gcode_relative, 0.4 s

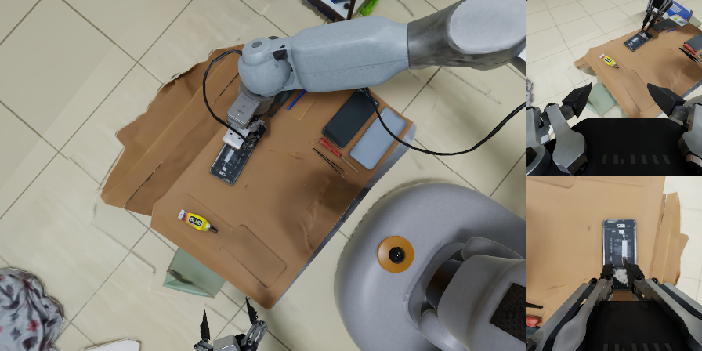R 599 -9 45, -2 43 -90, 100 6 1, 21. L 417 306 162, 57 -45 -68, -61 -79 0, 92. Camera 476 66 966, 3 -5 -100, -83 -55 0

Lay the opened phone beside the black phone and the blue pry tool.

T1 G91 G1 X3.3 Y11.2 Z-2.0 A-0.7 B0.0 C0.6 S22.0
